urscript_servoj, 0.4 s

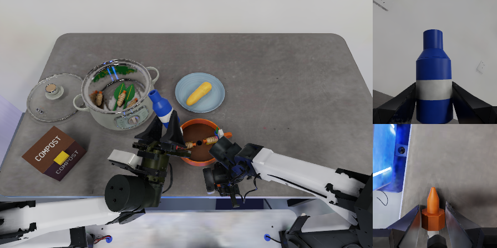R joints 46 86 44 -40 -7 -52, 164 -108 13, -3 18 -98, 99 13 -1, 27. L joints -70 80 31 81 -51 -6, 249 43 313, 93 -23 29, -36 -77 52, 38. Camera -3 3 739, 47 0 -88, -2 -100 0
servoj([0.7954, 1.5087, 0.7709, -0.6894, -0.1300, -0.9099]) # right
rq_move(177) # right
servoj([-1.2218, 1.3888, 0.5416, 1.4125, -0.8973, -0.1134]) # left
rq_move(146) # left

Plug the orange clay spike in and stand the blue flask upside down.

servoj([0.7973, 1.4986, 0.7812, -0.7096, -0.1279, -0.9094]) # right
rq_move(255) # right
rq_move(255) # left
